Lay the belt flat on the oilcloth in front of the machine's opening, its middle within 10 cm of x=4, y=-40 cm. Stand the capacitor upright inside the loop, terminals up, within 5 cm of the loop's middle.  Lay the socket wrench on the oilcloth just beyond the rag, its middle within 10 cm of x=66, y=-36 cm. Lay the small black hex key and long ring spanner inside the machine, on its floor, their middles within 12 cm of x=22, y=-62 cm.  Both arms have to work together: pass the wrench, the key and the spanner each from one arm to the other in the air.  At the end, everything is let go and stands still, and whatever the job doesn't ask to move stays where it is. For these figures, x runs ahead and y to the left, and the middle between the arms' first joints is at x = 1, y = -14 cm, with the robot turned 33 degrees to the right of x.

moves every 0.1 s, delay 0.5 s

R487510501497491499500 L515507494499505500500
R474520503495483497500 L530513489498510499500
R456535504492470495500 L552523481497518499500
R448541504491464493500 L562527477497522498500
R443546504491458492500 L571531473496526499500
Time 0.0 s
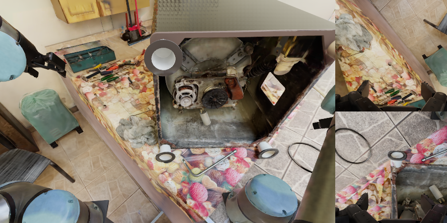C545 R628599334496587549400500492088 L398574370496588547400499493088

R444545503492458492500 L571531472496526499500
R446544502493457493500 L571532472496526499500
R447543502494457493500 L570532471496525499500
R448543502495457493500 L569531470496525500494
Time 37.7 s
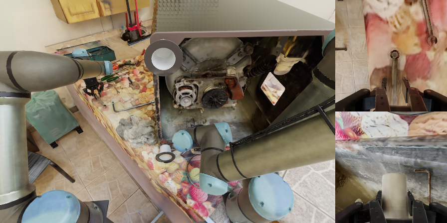C545 R550660374551558563414538534043 L376675458500600500576500564029

R496505442520518503490
R499514464513512501490
R499520479508507501490
R500521494502502500490
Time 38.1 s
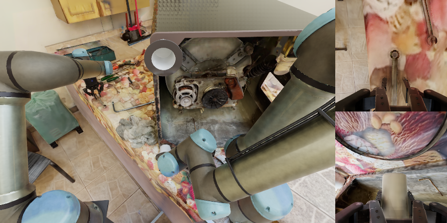C545 R547658348563550559426516566043 L376675458500600500576500564029

R500516498
R500508500
R501503500
hold
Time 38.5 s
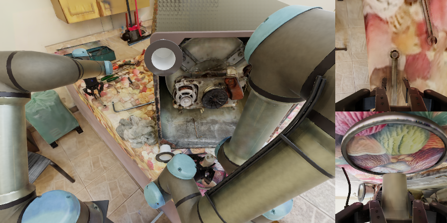C545 R546663332572541556439501579043 L376675458500600500576500564029

hold
hold
hold
L500504500
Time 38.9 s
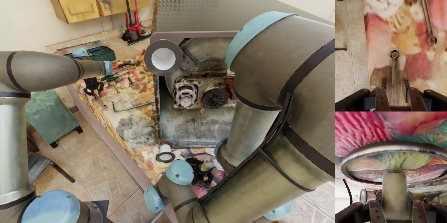C545 R546667331572541556439500579043 L376675458500600500576500564029

L500509500
L500508500500500500471
L500505499500500500471
L500501499500500500472
L500501499500500500489
L500501499500500500490
L500501499500500500490
L500501499500500500490
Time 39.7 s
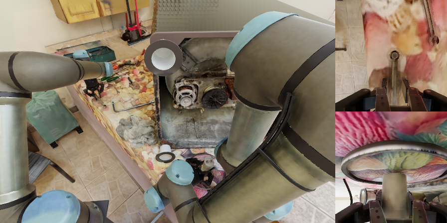C545 R546667331572541556439500579043 L376677458500600500576500564012

hold
R500500500500500500538 L501493499
R500500500500500500538 L501485499
R500500500500500500538 L508471491
R500500500500500500531 L515463484500499499490
R489492493499500500518 L532464465499497498490
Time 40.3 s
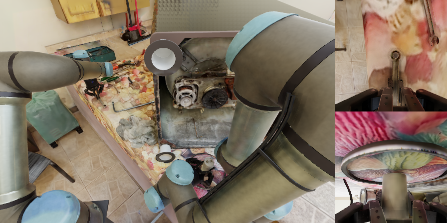C545 R546667331572541556439500579043 L376677458500600500576500564010

R478485485499500500505 L542469453499495497490
R470480486492497503500 L551474443499494497490
R473480494486494505500 L551476443499494497490
R477480507474491508500 L553480442499495497490
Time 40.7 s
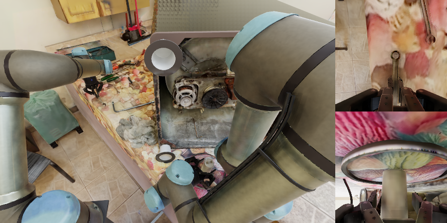C545 R546667331573541556439500579069 L378671456500600500576500565010

R480479515467489509500 L553481442500495497490
R482479522461487508500 L553483441500495497490
R483479524461486507500 L552484441500495497490
R485479525463482505500 L551486440500495497490
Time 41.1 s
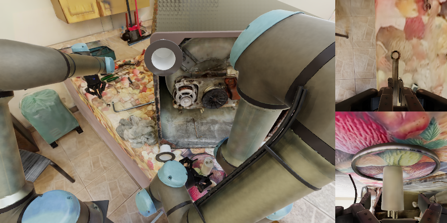C545 R539661328571545555437503578081 L393660439503600498572499569010

R487478524466477506500 L551487439500496497490
R490478518474469506500 L550488438500496497490
R492480513481464508500 L549489437500496497490
R495482506488461509500 L547491436500495497490
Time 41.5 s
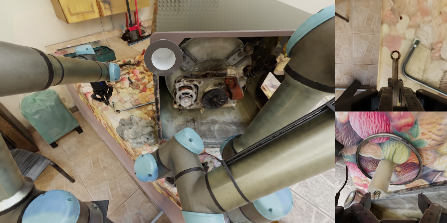C545 R531653334557574536424530558081 L414653415507600497567497574010

R496484504490460510500 L547492435500495497490
R498484500491460510494 L547492435500494496490
R498484498492459510494 L547492435500492496490
R499483495492459508492 L548493436500488495490
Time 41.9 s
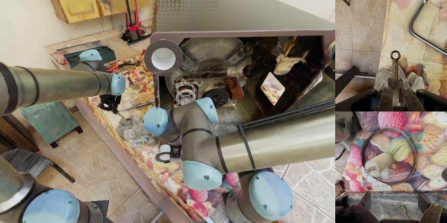C545 R527645341541588524409538514081 L432649392511599498562495578010

R499483494492459507500 L550493437499486495490
R501483492493459506500 L553493440499481495490
R501483491493459507500 L555492442498478495490
R502483490494458507500 L558493448497473496490
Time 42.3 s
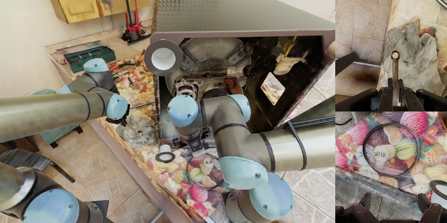C545 R526639341516595527411525462075 L450646369515599498556493583010

R502483489494458506500 L560492453496471496490
R503483487496458506494 L565492460496468496490
R503483486496458506494 L568491464495467496490
R502484487496462506493 L566492472495469496490
